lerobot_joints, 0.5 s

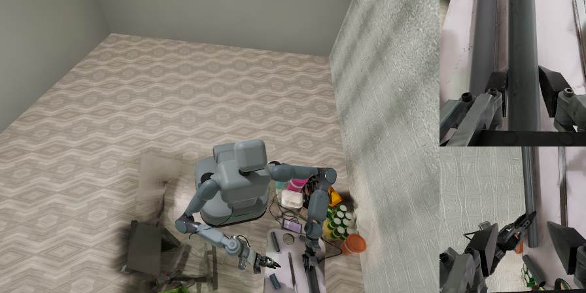R joints -44 58 -11 113 126 -15 33, 463 99 428, 46 81 -37, -11 -36 -93, 51. L joints 31 -16 28 -107 -84 29 -19, 511 317 301, 61 -15 -78, -25 -97 0, 29. Camera 649 -289 1915, -61 13 -78, 21 98 0
{"right_j1.pos": -44.2, "right_j2.pos": 58.2, "right_j3.pos": -10.6, "right_j4.pos": 113.0, "right_j5.pos": 125.6, "right_j6.pos": -15.0, "right_j7.pos": 33.0, "right_grip.pos": 50, "left_j1.pos": 31.3, "left_j2.pos": -15.5, "left_j3.pos": 27.8, "left_j4.pos": -107.4, "left_j5.pos": -83.7, "left_j6.pos": 29.2, "left_j7.pos": -19.4, "left_grip.pos": 28}

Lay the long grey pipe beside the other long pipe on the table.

{"right_j1.pos": -44.2, "right_j2.pos": 58.2, "right_j3.pos": -10.6, "right_j4.pos": 113.0, "right_j5.pos": 125.6, "right_j6.pos": -15.0, "right_j7.pos": 33.0, "right_grip.pos": 52, "left_j1.pos": 32.4, "left_j2.pos": -17.3, "left_j3.pos": 29.2, "left_j4.pos": -104.4, "left_j5.pos": -81.0, "left_j6.pos": 27.3, "left_j7.pos": -17.3, "left_grip.pos": 0}
